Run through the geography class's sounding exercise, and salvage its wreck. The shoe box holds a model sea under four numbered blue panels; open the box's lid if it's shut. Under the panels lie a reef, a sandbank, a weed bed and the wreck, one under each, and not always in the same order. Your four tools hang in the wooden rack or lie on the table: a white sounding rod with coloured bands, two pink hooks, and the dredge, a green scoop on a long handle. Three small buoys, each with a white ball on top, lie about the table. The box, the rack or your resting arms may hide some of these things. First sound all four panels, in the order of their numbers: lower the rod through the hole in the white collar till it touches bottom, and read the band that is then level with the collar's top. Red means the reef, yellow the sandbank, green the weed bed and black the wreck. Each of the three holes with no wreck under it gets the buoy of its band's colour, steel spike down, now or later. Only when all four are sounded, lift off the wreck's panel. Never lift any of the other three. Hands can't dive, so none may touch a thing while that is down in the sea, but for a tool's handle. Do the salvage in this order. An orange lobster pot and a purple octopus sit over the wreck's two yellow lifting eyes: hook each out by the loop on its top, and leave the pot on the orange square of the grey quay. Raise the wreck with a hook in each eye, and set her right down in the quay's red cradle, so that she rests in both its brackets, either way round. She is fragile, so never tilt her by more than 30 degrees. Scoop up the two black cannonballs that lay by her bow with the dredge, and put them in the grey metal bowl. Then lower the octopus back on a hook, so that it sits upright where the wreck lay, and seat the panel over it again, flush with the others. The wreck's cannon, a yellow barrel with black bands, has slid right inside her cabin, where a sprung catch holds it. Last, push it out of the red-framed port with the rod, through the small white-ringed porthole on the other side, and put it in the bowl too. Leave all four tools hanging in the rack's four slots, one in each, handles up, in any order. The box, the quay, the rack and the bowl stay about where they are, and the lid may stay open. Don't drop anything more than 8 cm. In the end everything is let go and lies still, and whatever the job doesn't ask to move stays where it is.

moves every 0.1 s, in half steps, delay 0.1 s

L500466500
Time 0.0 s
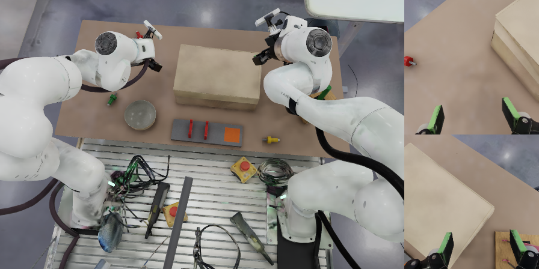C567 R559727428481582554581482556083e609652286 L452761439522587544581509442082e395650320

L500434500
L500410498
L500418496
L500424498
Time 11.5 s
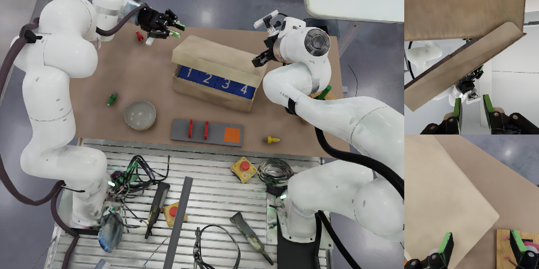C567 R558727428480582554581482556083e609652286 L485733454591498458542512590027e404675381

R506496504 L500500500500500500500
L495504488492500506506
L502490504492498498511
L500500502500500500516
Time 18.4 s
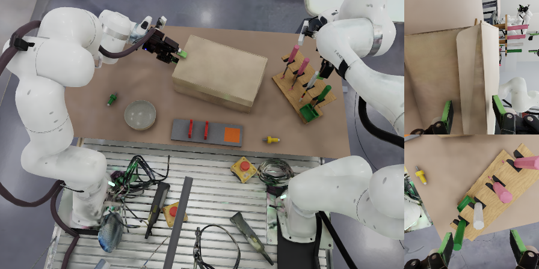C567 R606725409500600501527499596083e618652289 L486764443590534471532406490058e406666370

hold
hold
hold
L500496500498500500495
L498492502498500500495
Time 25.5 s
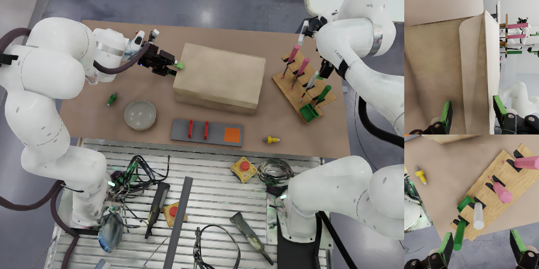C567 R606725409500600501527499596083e618652289 L484765430592534481533406494060e404658358

L510498505
L510498503
L510498503
L500500500
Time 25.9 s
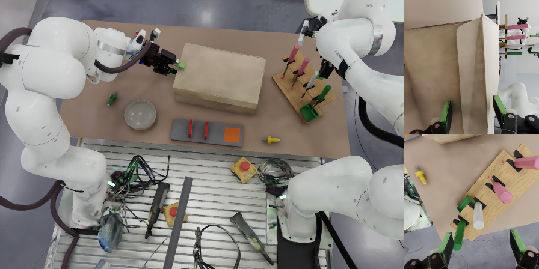C567 R606725409500600501527499596083e618652289 L484764431592534481534406494059e405658358

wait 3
L500496500500500500493
L498492500500500500493
L500492500500500500460
L504492498500500500460
L506494498500500498460
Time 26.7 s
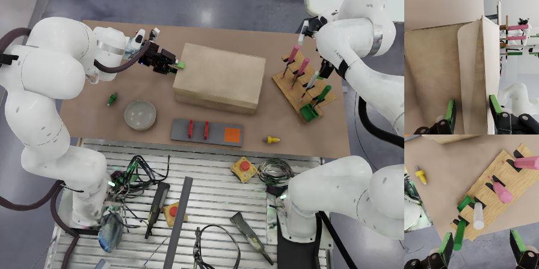C567 R606725409500600501527499596083e618652289 L483764431592535482534406494046e404658358

L506498496498500498460
L508500496498502498460
L508502496498502498460
L510502495500502500460
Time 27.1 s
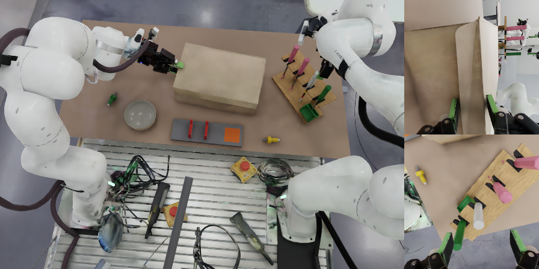C567 R606725409500600501527499596083e618652289 L483763431592534482534406494042e404658357

L510502495500500500460
L510502495500500500460
L510502495
L510502495
L510502495
L510502495
L510502495
L510502495
L510502495
L510502495
L510502495
L510502495
L510502495
L510502495
L510486493484502503490
L510470493468502506490
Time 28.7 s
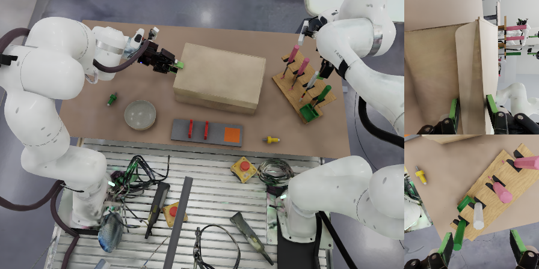C567 R606725409500600501527499596083e618652289 L483763431592534481534406498040e404658357

L510458495460502506460
L510450499462502504464
L510454503462500506464
L510456507462500506464
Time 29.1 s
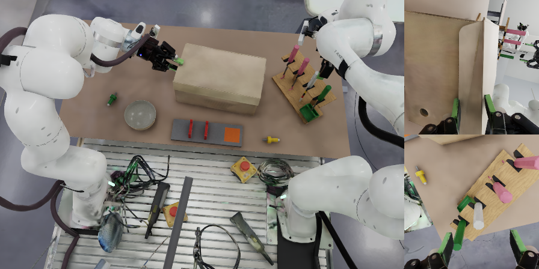C567 R606725409500600501527499596083e618652289 L483755431590532471539411524036e404658358

L513458511462502506490
L513460513462502506490
L513462517464502508490
L513464519464500508490
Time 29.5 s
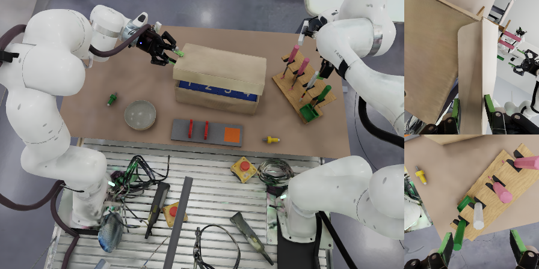C567 R606725409500600501527499596083e618652289 L484747433588528463544423546035e404660361

L515466521462500508490
L515468523462500506490
L515470525462500506490
L515472527464500506490
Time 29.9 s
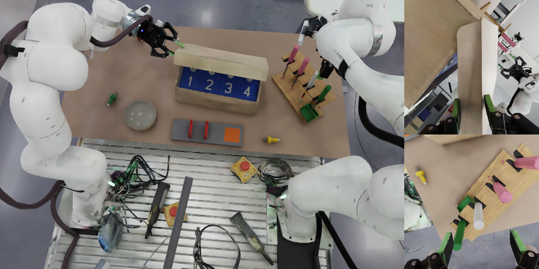C567 R606725409500600501527499596083e618652289 L484740437587521456547441565035e404663366

L516474531464500508490
L516476533462500508490
L518480535462500508490
L518482535464500506490
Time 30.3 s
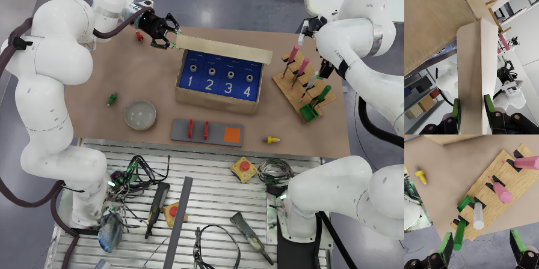C567 R606725409500600501527499596083e618652289 L486734444586512451550467580035e405669375

L518486535464500506490
L518488537464500508490
L518492539462500508490
L518494539464500508490
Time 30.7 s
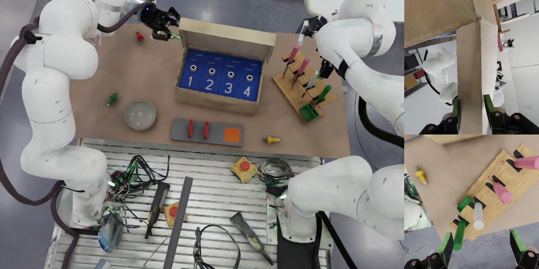C567 R606725409500600501527499596083e618652289 L487731450586504449551489585035e405675381

L518498539464500508490
L518500539464500508490
L518504537466500508490
L518506531472500505490
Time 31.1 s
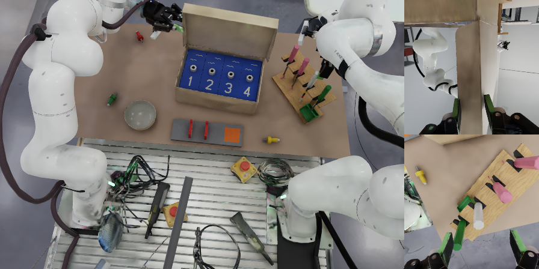C567 R606725409500600501527499596083e618652289 L489730459586494449551517584035e405683388

L515508523478500505490
L515506513488500503490
L513508509490500503490
L515508509488500505490
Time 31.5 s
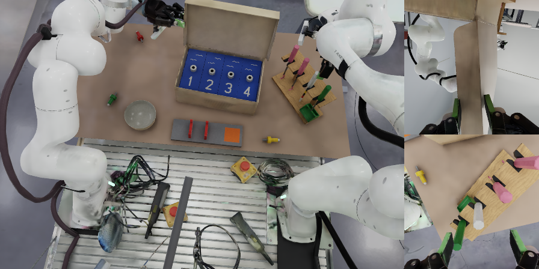C567 R606725409500600501527499596083e618652289 L489730462586491450551525583035e405688391

L515508513486502505490
L515508511486502505490
L515508511486502503490
L512508505490500503490
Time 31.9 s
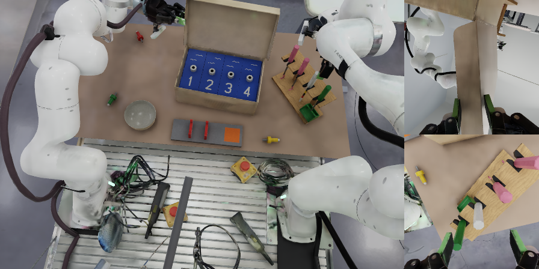C567 R606725409500600501527499596083e618652289 L490731465586487451550535579035e405691393

L512506499
L512504497
L512504497
L512504497
L512504497
L512504497
L512504495
L512504495
L512504495500500500514
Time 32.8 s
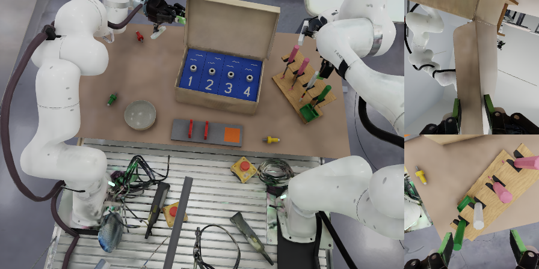C567 R606725409500600501527499596083e618652289 L490731465586487451550536579034e405692394

L512504495500500500512
L512504495500500500512
L504502500500500502505
L494498502
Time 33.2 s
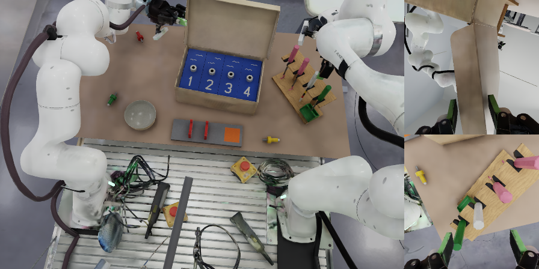C567 R606725409500600501527499596083e618652289 L492731465586487451550536579046e406692394

L496500500
hold
hold
hold
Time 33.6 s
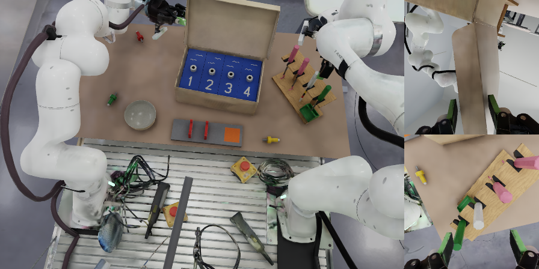C567 R606725409500600501527499596083e618652289 L491731465586487451550536579046e406692394

hold
hold
L510510507488494505510
L523518515477486511510
L521520521473480513505
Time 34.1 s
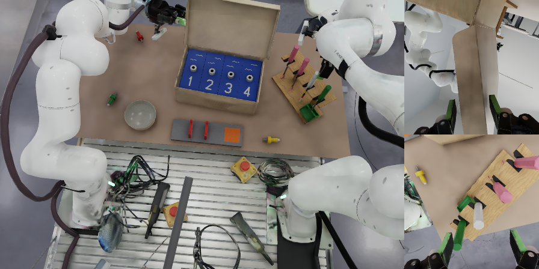C567 R606725409500600501527499596083e618652289 L493734467589487456545545577057e406691393

L511516523473482515500
L501514526473482515500
L501518526473484515500
L507520522473484517500
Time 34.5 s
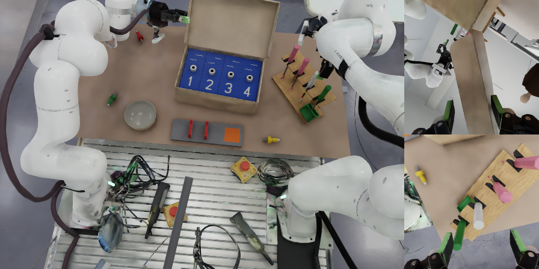C567 R606725409500600501527499596083e618652289 L495738472595491471527567569055e407687390

L507520520473486517500
L507522518473486519500
L505524518473486519500
L507524516473486521500
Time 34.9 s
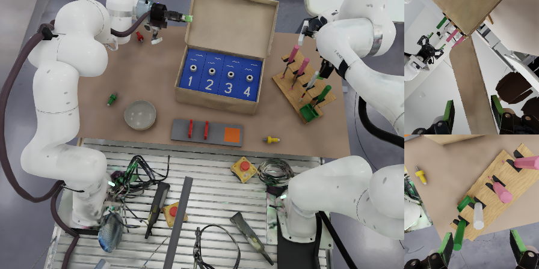C567 R606725409500600501527499596083e618652289 L496743476598499481512581558055e408684388

L507526514473488521500
L507528510475490521500
L504528508475492521500
L504528506473492523495
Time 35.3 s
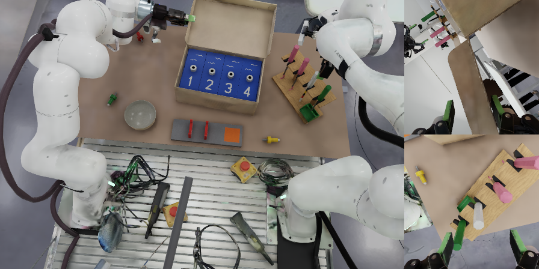C567 R606725409500600501527499596083e618652289 L497750479598513488492592539054e410681386

L504528504473494525495
L504528502475496525500
L502530502475496523500
L502530502473498523500
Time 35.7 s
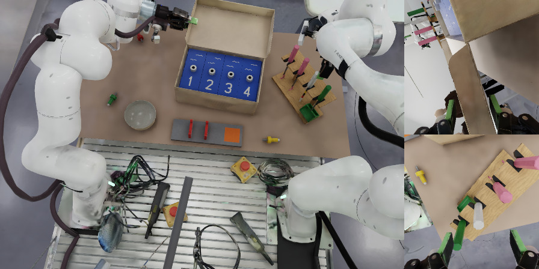C567 R606725409500600501527499596083e618652289 L497755479596527487477595523050e413681385

L502530500473498525500
L502528498473500525500
L500528494475500525500
L500528492475504525500
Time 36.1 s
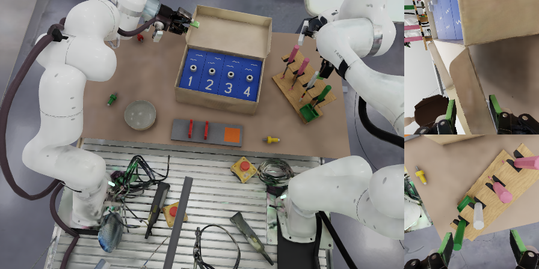C567 R606725409500600501527499596083e618652289 L497762478590541482459591504050e415683386

L500528492473504523500
L492514498479504517500
L482504503489502511500
L476488507494500506500
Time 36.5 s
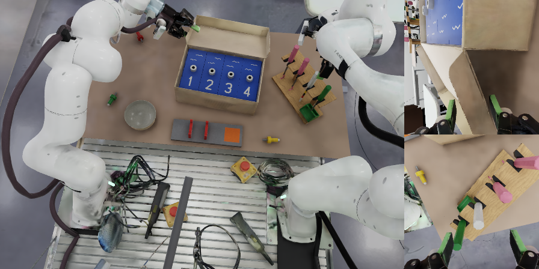C567 R606725409500600501527499596083e618652289 L496766477583549473448585492050e417686388

L478484505
L472472507
L466464510
L455436512e494486492
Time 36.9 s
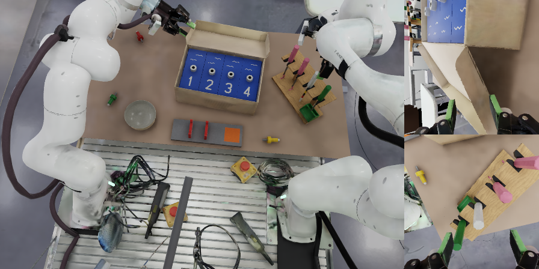C567 R606725409500600501527499596083e618652289 L489759480583549473447584492050e415685387

L451422515e491484490
L472446509
L494486502
L506512498
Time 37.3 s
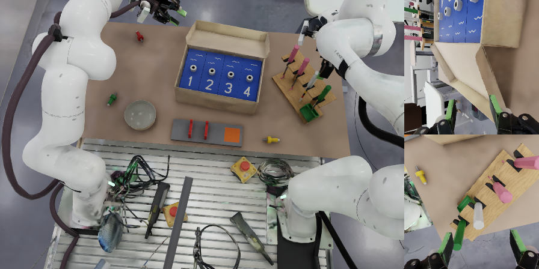C567 R606725409500600501527499596083e618652289 L483751481582550472446584491050e414683386

L504502500
L500494500
hold
hold
